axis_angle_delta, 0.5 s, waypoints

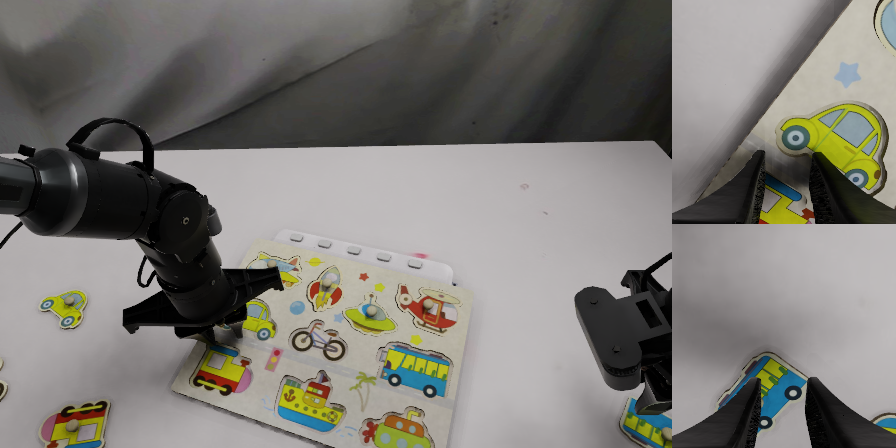R 227 -316 58, 0 -1 -100, 100 -2 0, 26. L 319 110 29, 14 -5 -99, 27 -96 9, 25. Camera 6 -37 477, 74 3 -67, 1 -100 -3

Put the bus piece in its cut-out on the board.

right position: -2.1 -3.6 -1.8; rotation: 0.15 0.12 0.98 8.1; gripper: 2.6
left position: -0.1 0.1 -0.2; rotation: 0.57 0.67 -0.48 0.6; gripper: 2.6
